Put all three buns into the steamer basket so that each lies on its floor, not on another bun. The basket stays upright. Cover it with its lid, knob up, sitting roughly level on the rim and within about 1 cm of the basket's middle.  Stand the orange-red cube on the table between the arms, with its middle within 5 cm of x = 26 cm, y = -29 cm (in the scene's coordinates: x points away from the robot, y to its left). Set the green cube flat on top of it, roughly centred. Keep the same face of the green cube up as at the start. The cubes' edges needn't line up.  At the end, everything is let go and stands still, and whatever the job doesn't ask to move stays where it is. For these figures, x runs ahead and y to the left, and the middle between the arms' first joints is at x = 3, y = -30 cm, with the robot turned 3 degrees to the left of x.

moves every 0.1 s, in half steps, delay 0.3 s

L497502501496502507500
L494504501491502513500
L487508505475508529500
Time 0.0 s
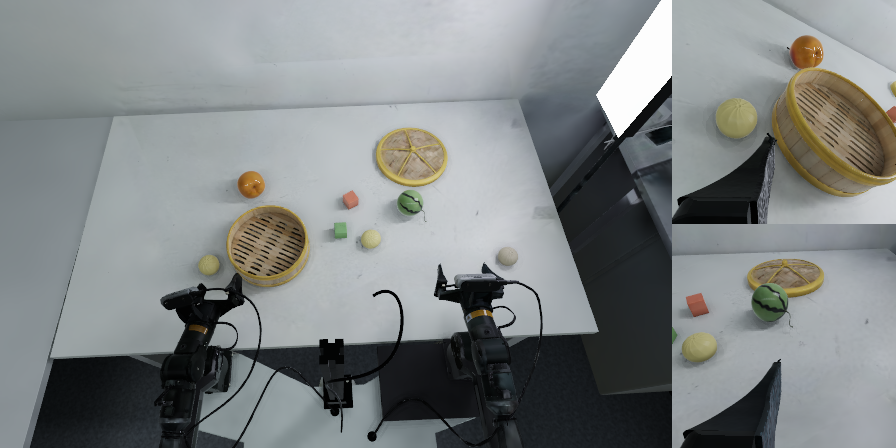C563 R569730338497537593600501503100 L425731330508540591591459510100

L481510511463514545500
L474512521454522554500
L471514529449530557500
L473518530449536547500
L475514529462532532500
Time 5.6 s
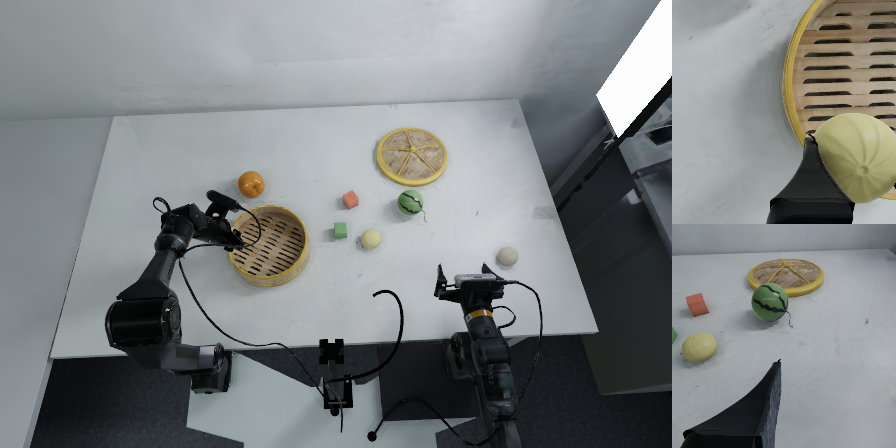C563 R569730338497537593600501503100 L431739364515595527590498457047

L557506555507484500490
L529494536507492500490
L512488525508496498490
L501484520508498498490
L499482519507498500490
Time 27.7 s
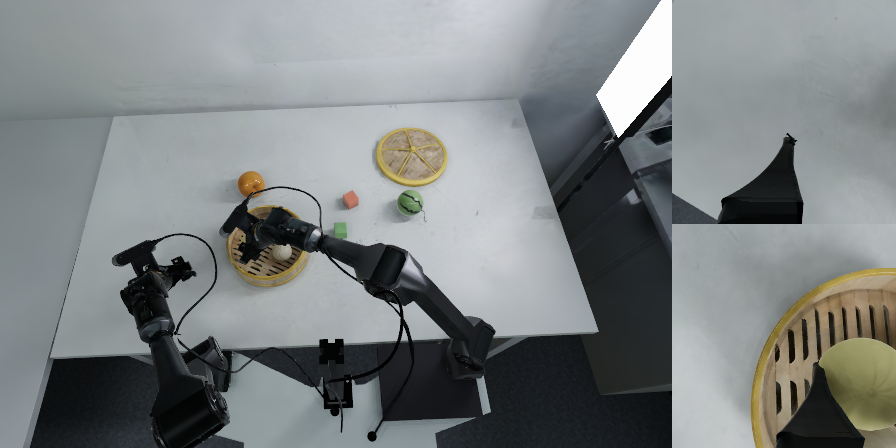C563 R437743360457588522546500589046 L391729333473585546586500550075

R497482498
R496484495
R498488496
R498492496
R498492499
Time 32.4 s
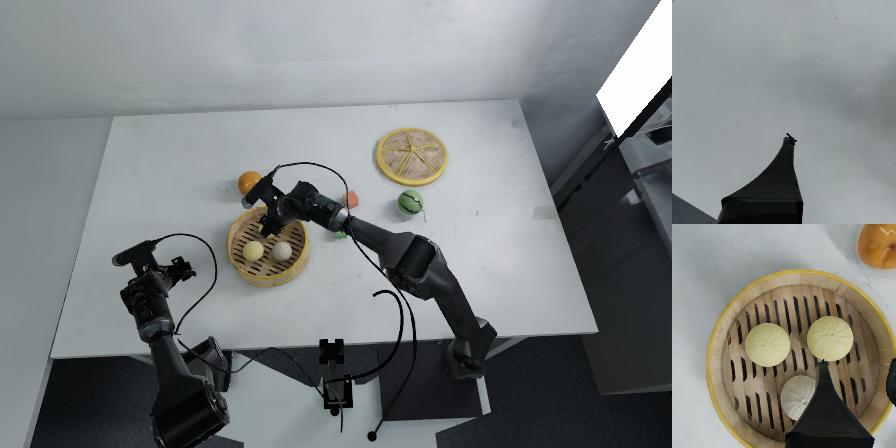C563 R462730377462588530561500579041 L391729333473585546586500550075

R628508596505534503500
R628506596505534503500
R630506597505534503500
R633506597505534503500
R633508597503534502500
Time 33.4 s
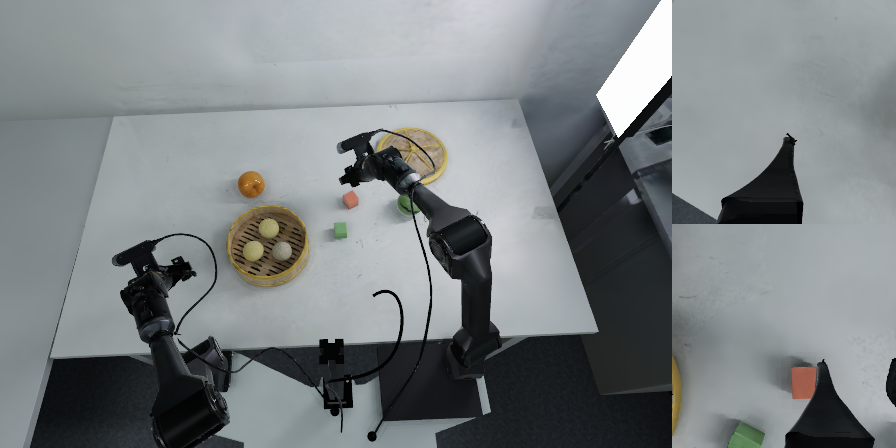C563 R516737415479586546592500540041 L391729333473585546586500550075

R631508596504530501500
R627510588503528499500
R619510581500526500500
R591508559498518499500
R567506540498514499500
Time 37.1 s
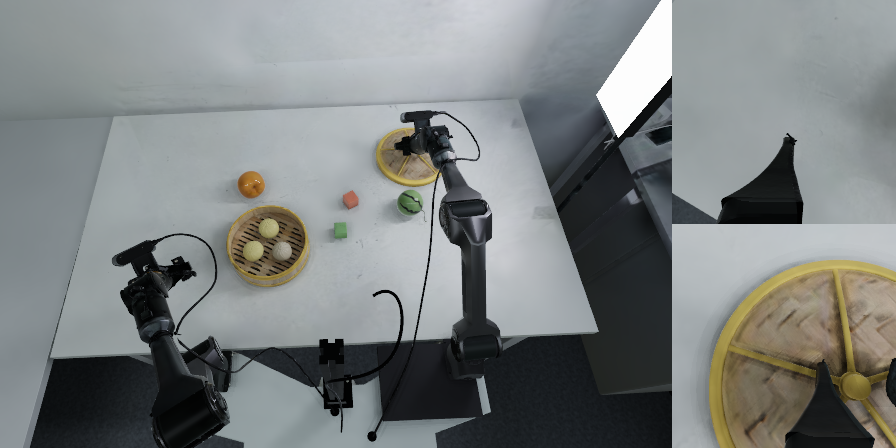C563 R552753447494585552599500512025 L391729333473585546586500550075

R500502500500500500486
R498502499500500500486
R501488498
R501476498
R498446496
R497418493
R481392482503496499490
R462372470503494499490
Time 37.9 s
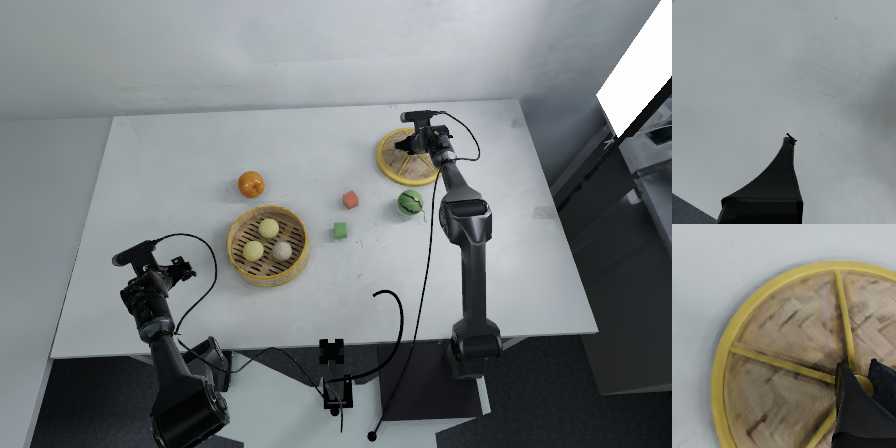C563 R552752447494585552599500512015 L391729333473585546586500550075

R435382454504488501490
R410398440503482499490
R395424427503478499490
R392444420500476500490
R392458417500476500490
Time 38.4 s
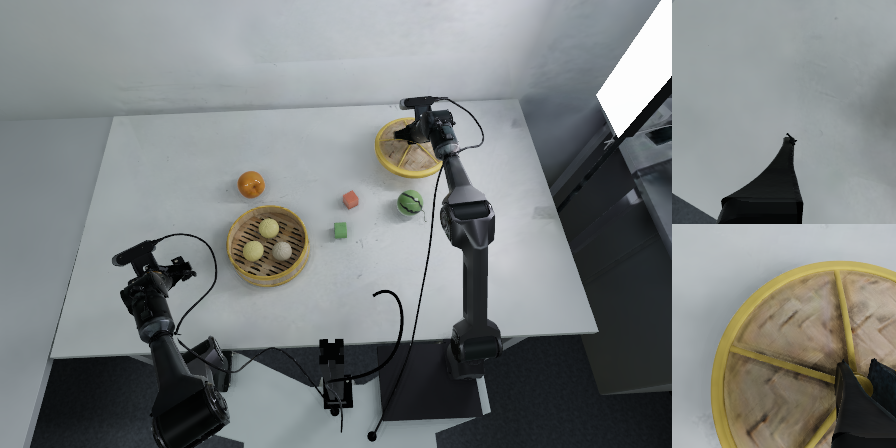C563 R544731440490585552598500519015 L391729333473585546586500550075

R394460421502476501490
R391462422504476501490
R390464423506474502490
R388468422506474502490
R391470422504474501490
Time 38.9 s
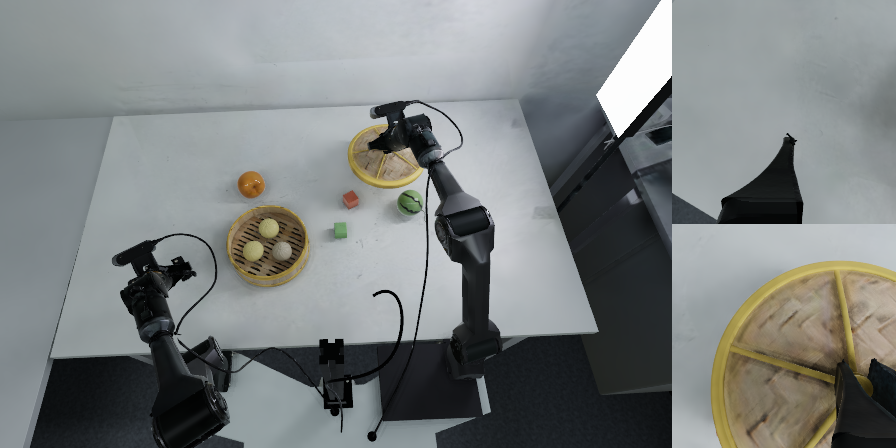C563 R522725423482586547594500535015 L391729333473585546586500550075

R391474422503472502490
R392476420503472502490
R392482420503472502490
R391486419503472502490
R389490418503472502490
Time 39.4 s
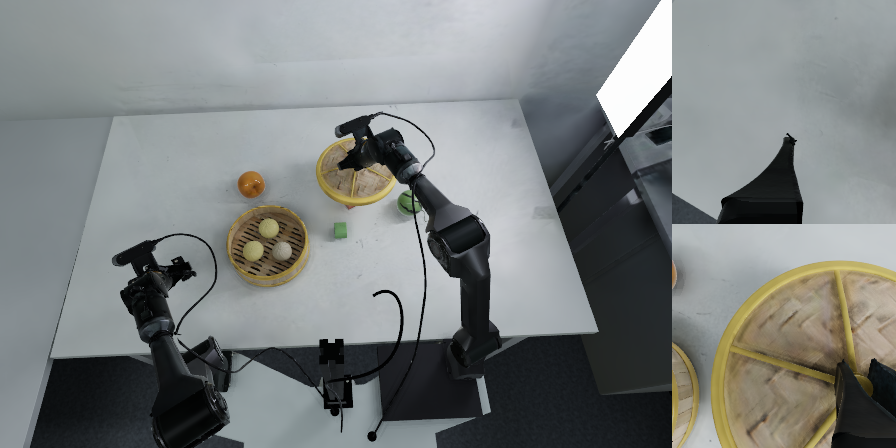C563 R502722409474586544586500551015 L391729333473585546586500550075

R389492418503472502490
R392494417505472503490
R392498420505472503490
R392506420503474502490
R392512420502474501490
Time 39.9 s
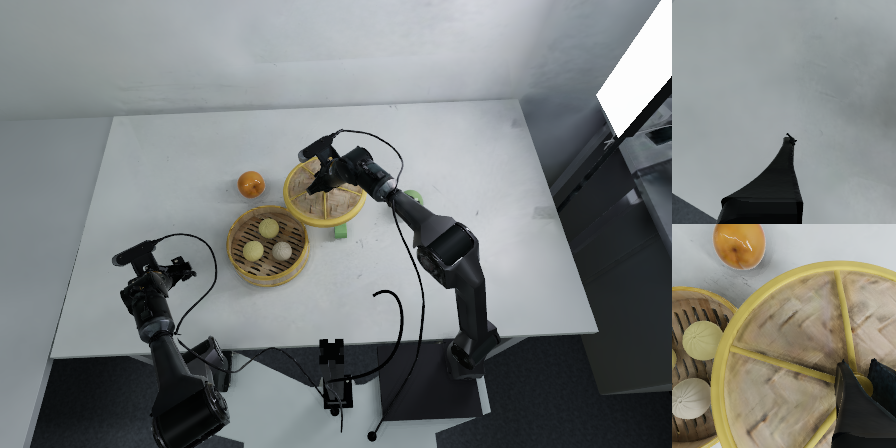C563 R478722391464586537573500569015 L391729333473585546586500550075

R393512423503474502490
R392510424503474502490
R403508432505478503490
R413506439503480502490
R435502454503486502490
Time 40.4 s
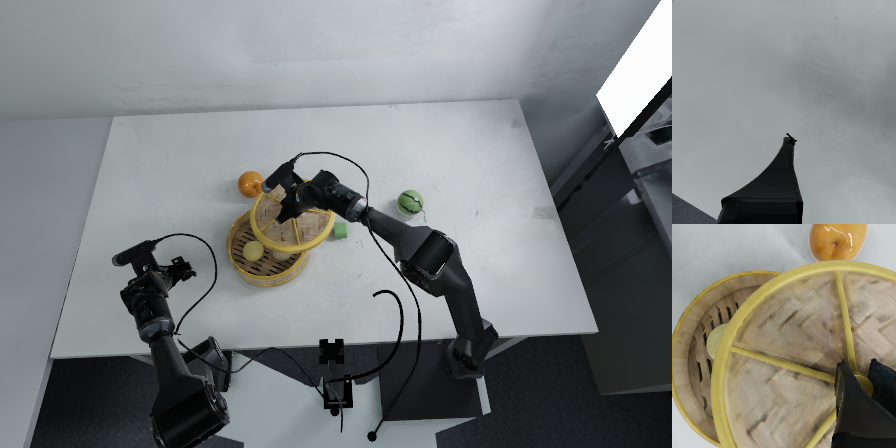C563 R457728374458586530558500581015 L391729333473585546586500550075

R452498468503490502490
R475494480502494501490
R487490491
R496488495
R496488495
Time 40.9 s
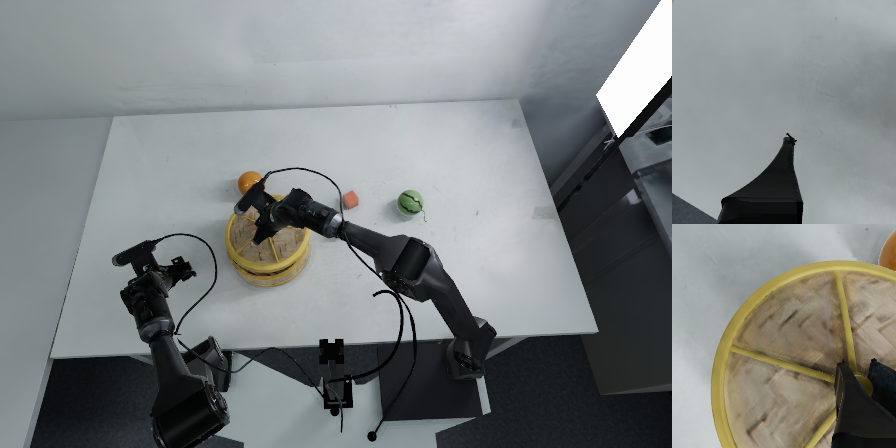C563 R446730367455585527551500586015 L391729333473585546586500550075

R496488495
R496488495
R498490496
R498492496
R499494497
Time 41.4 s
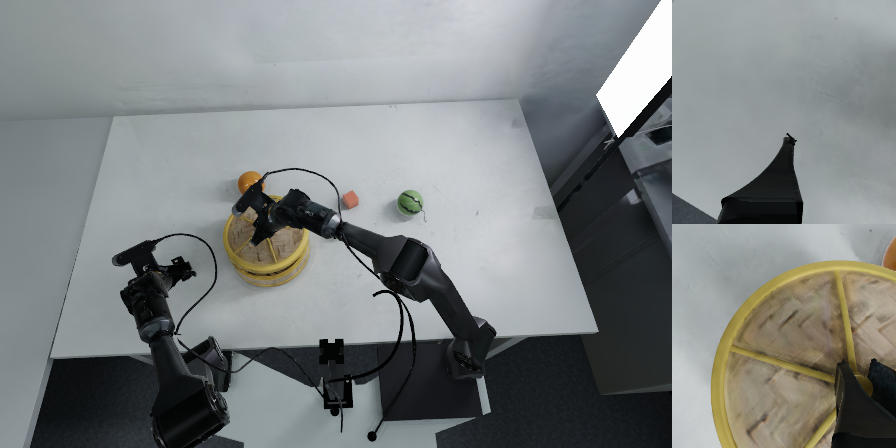C563 R446730367455585526551500586015 L391729333473585546586500550075

R500494500
R500496500
R500496500
R502496501
hold
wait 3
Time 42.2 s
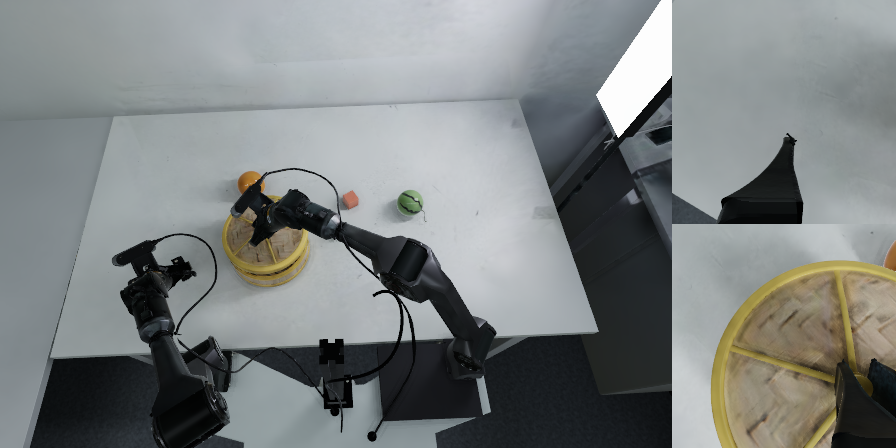C563 R446729366455585527550500586015 L391729333473585546586500550075

hold
R498518499
R497536498
R495552497
R494560498
R493550500
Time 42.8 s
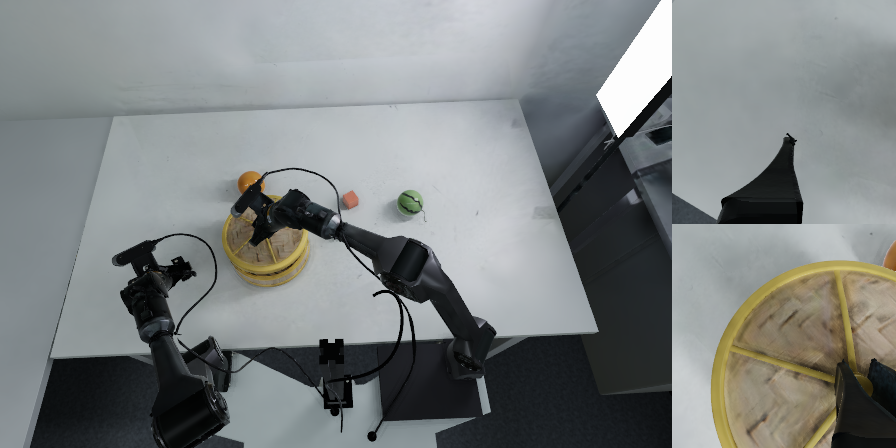C563 R446731366455585527551500586015 L391729333473585546586500550075

R494542501
R496530499
R497520501
R497516501
R498514499
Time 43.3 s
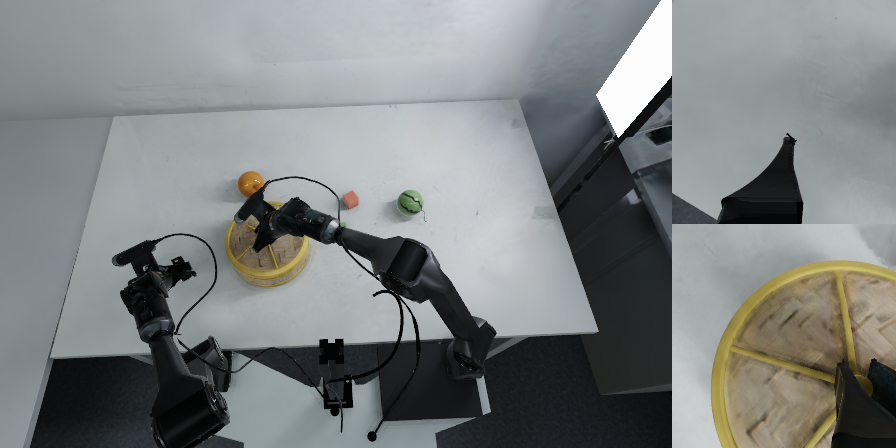C563 R446738366454585527551500586015 L391729333473585546586500550075

R498516499
R498516499
R498514499500500500524
R498510499500500500524
R500506500500500500518
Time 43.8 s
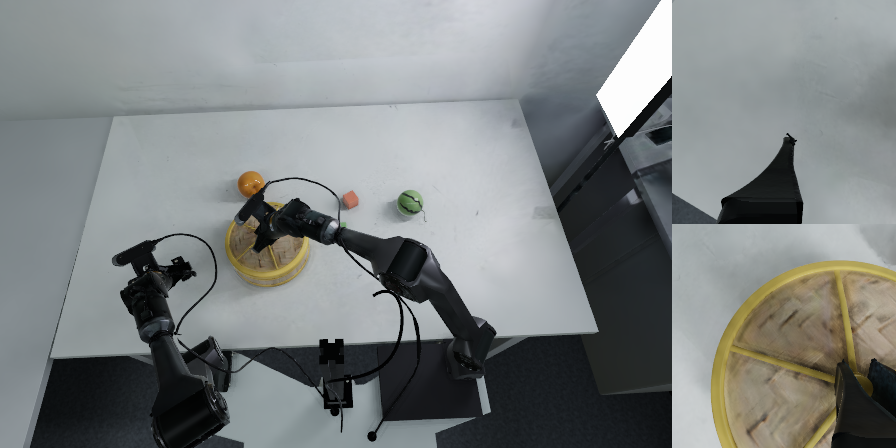C563 R445739366454585527551500586017 L391729333473585546586500550075

R501506498
R504508498
R504506498
R504506498
R501504498
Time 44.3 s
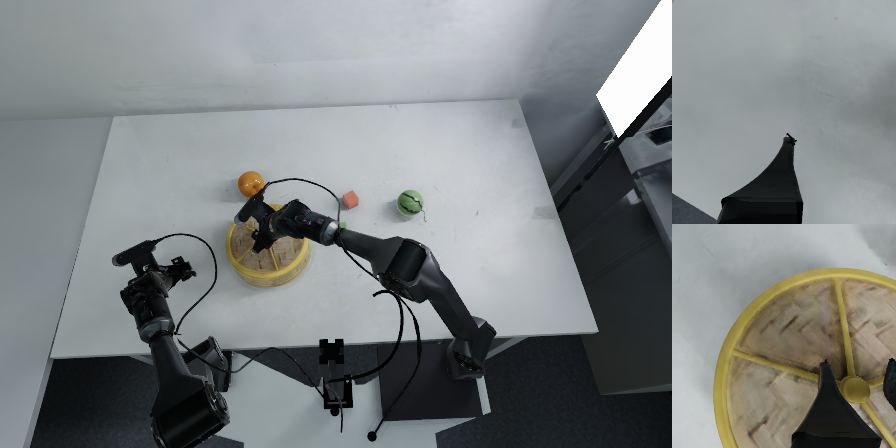C563 R445739366453584528551500586037 L391729333473585546586500550075

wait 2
R500486500
R503468499
R513438506498502499500
R523414513498504499500
R560432536499512497500
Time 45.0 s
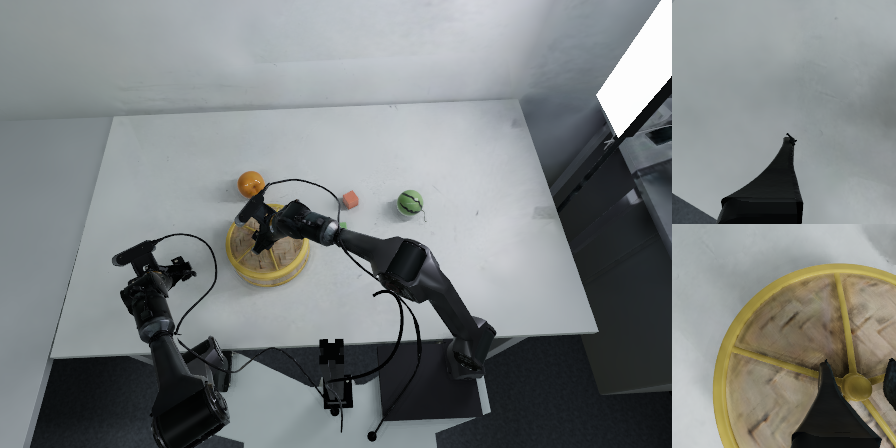C563 R445739366454585527551500586037 L391729333473585546586500550075

R595462557498520496500
R626504578494528494529
R641530588491532489529
R641538588491534489515
R639536587491534492500
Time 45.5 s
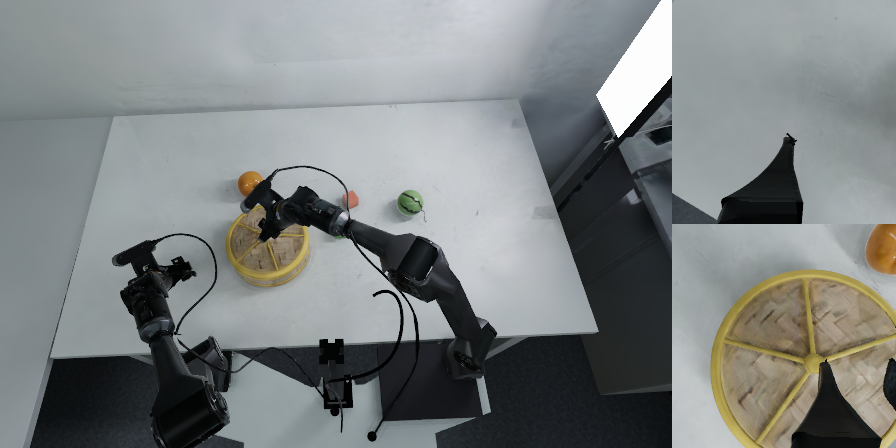C563 R460731373461588529559500581058 L391729333473585546586500550075

R638534586491536492500
R638532586491536492500
R631530581492534494500
R629532577492534494500
R600528555493526496500
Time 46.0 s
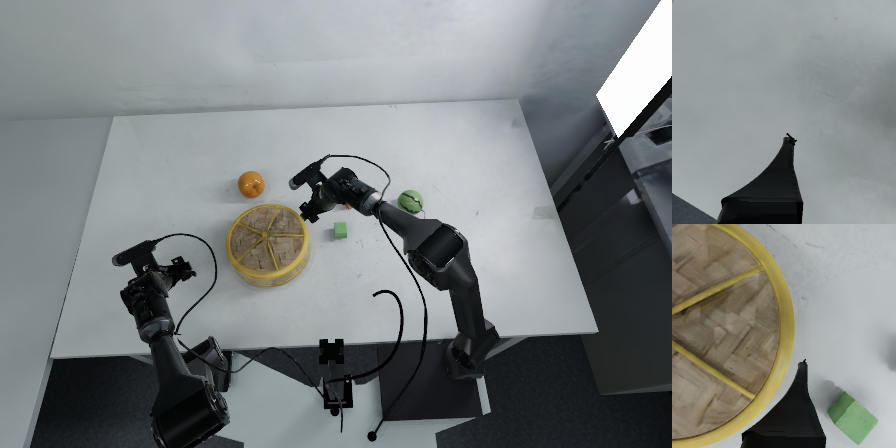C563 R489740390476592529577500564066 L391729333473585546586500550075

R572524539495518497500
R540516520497510498500
R519508508
R508506503
R508504503
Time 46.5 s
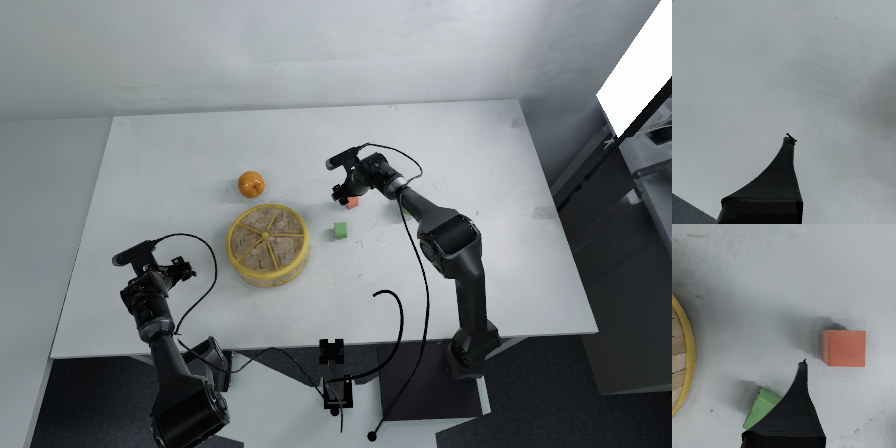C563 R504744400482594530585500552066 L391729333473585546586500550075

R508504503
R508502503
R507502504
R505500503
hold
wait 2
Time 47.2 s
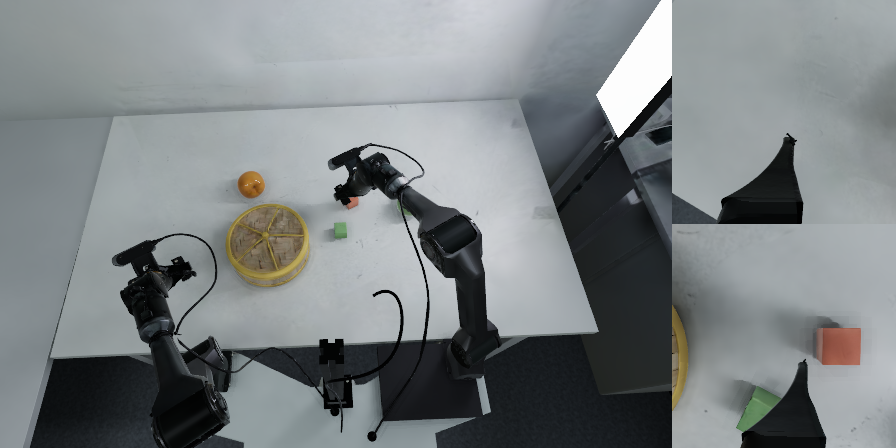C563 R505744400483594529586500551066 L391729333473585546586500550075

hold
R499516504
R496530509
R494556515
R492574519
R490570518
R492560516
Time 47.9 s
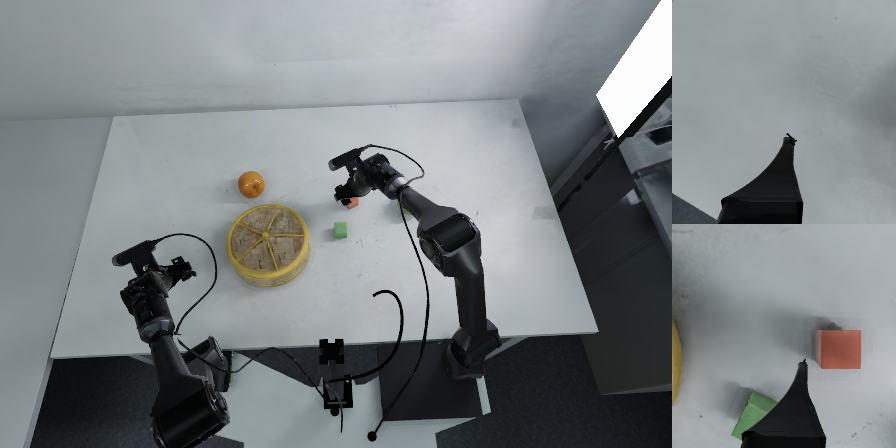C563 R505748401483594529586500551066 L391729333473585546586500550075

R492538512
R493524510
R496510507
R497504505
R498498503
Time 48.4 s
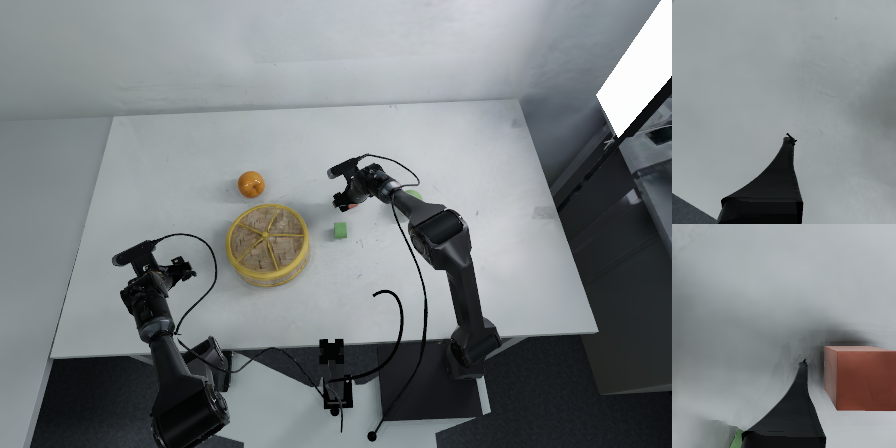C563 R504760403483594529586500551066 L391729333473585546586500550075

R498496503
R498496503
R498496503
R496498502502500501460
R496498502502500501460
R499498502502500501460
R498500499500500500469
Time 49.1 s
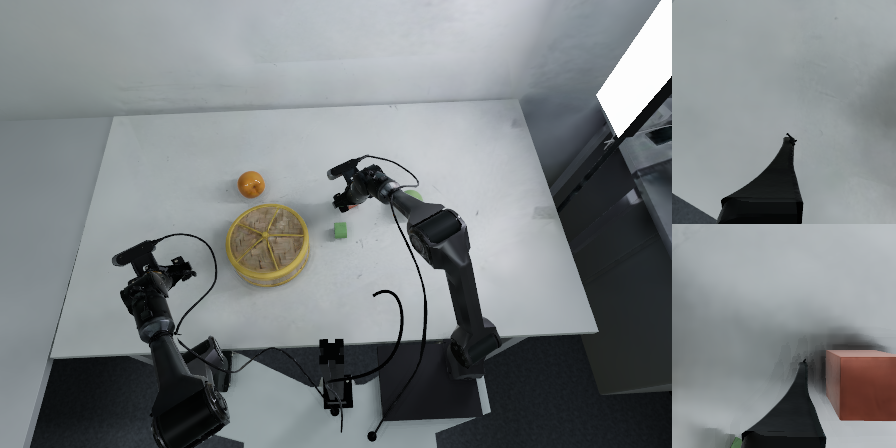C563 R504761404483594529586500551051 L391729333473585546586500550075

R498500499500500500473
R500500500500500500473
R499486497500500500473
R499470494
R496438471500496500490
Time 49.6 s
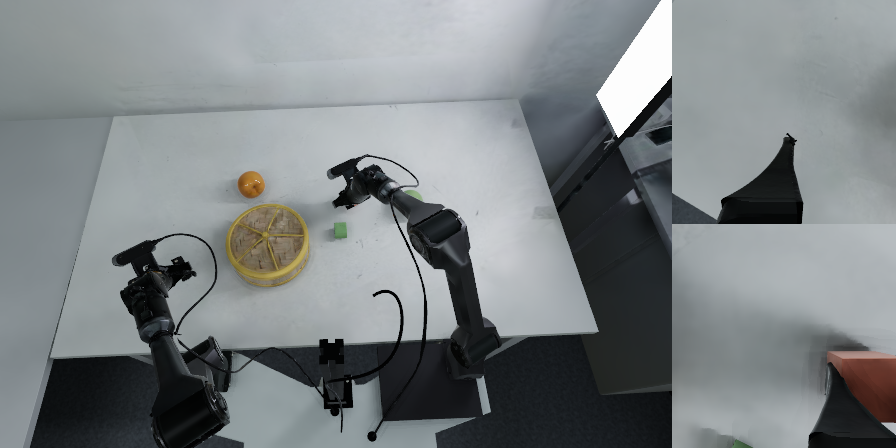C563 R504761404483594530586500551028 L391729333473585546586500550075

R491408446500492500490
R483404407498484499490
R472420373498478499490
R469452349497472498490
R468476341497470498490
R468506343497468498490
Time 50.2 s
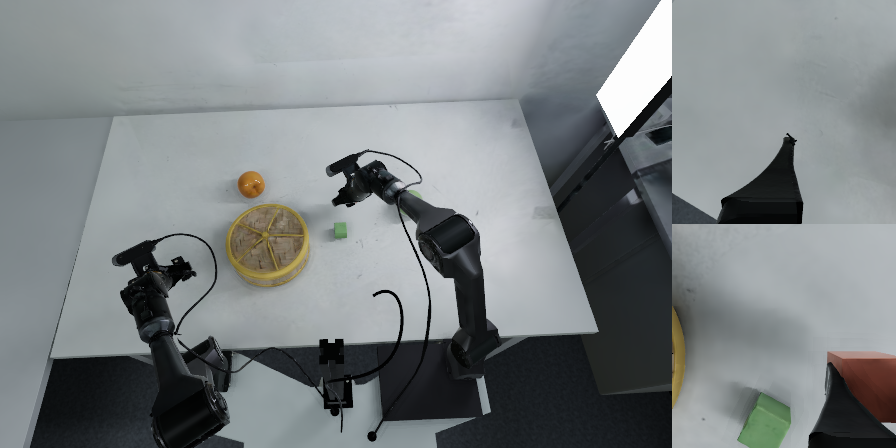C563 R502745393480593530583500556028 L391729333473585546586500550075

R466526349500466500490
R468548365502466501490
R469560378502468501490
R477560409502476501490
R482558434502482501490
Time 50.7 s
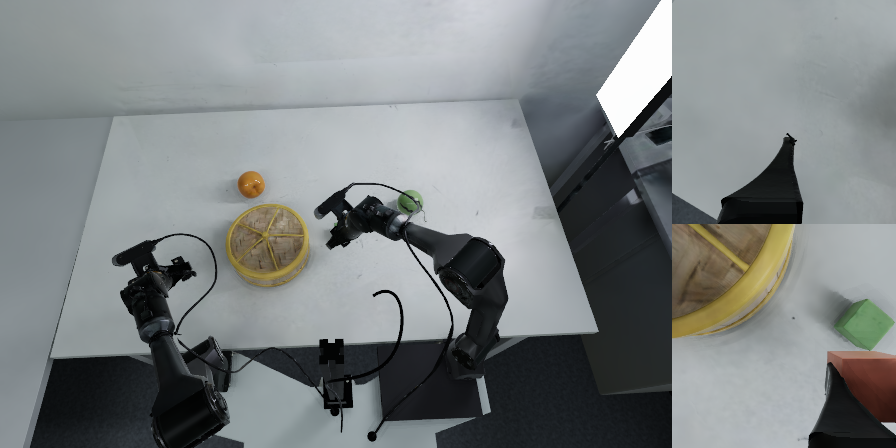C563 R496748359476594522567500574028 L391729333473585546586500550075

R487546462501488503490
R491542477501492503490
R496534485
R496526488
R497516491
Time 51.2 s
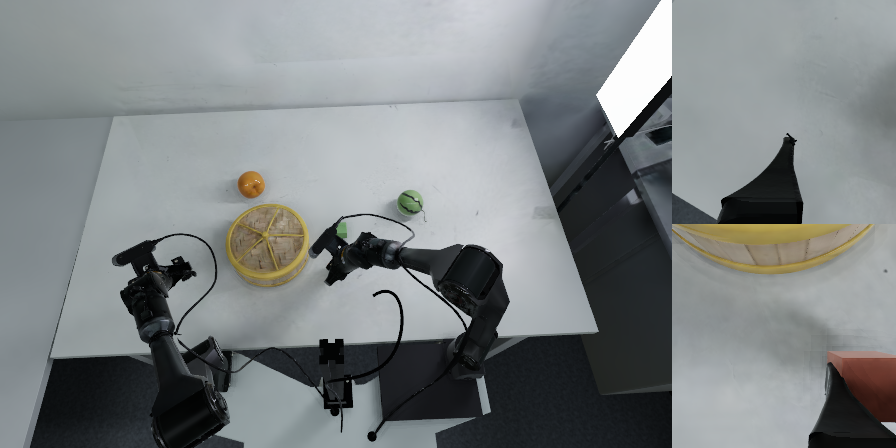C563 R493757349473594520559499581028 L391729333473585546586500550075

R497510491
R498508492
R498508492
R498508492
R500508490
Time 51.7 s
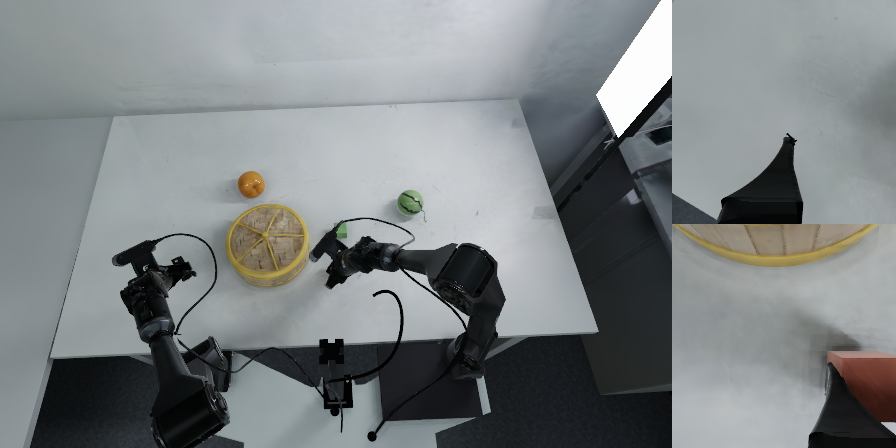C563 R493760348472594521558499581028 L391729333473585546586500550075

R500506493498498499527
R499504494498500499527
R499502497500500500522
hold
hold
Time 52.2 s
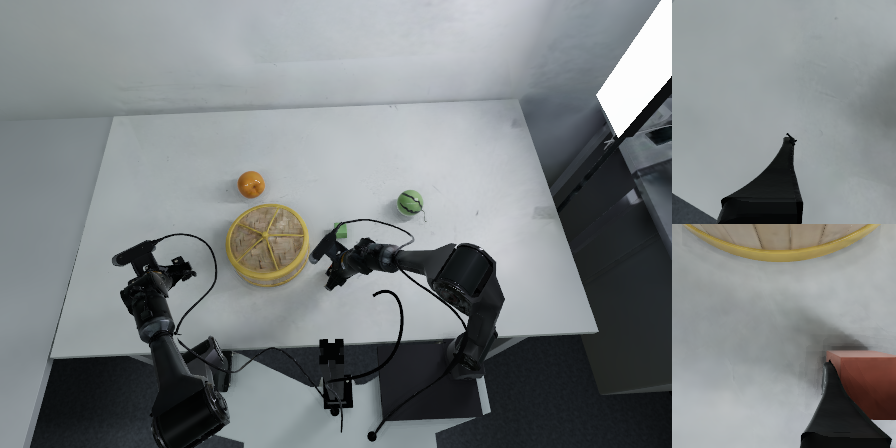C563 R493761347472594520557500582051 L391729333473585546586500550075

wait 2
R500484500
R500468500
R502428501500498500500
R501390506500494500500
R505386525500484500512
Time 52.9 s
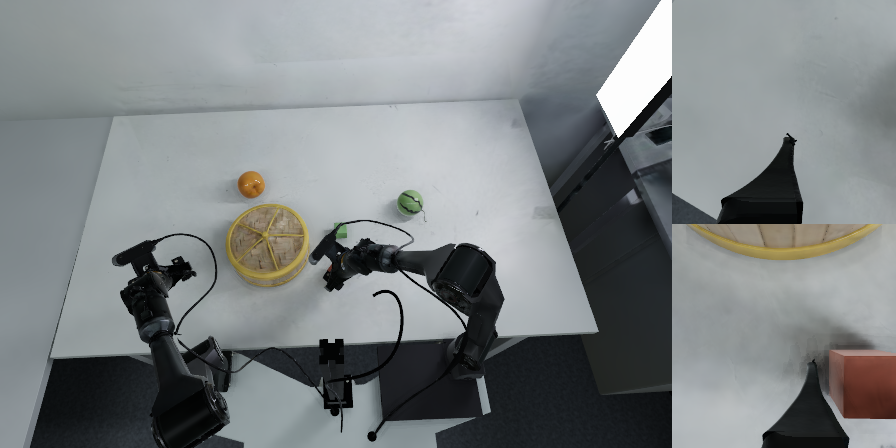C563 R493759347472594519557500582054 L391729333473585546586500550075

R512404539501472498512
R520446559501462498506
R524474572501454498500
R523494581501444498500
R523506583501436498500
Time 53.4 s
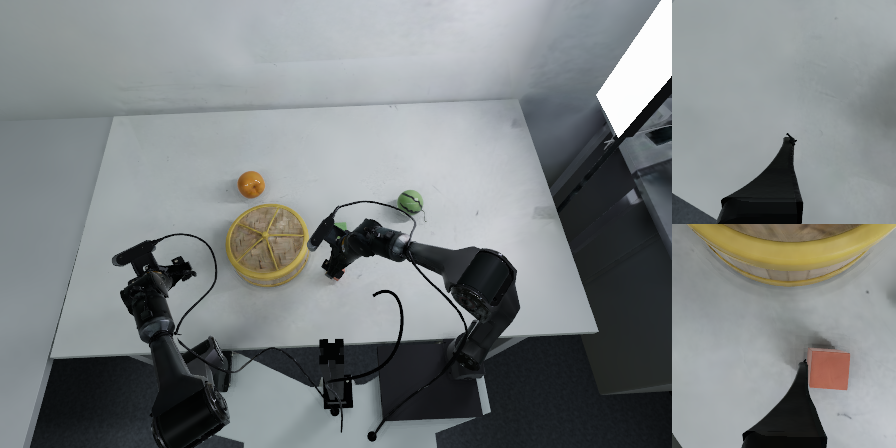C563 R494742354470594516544499590066 L391729333473585546586500550075

R525508592501432498500
R528508598501432498500
R524504582501450498500
R520502559498466499500
R511498529497482501500
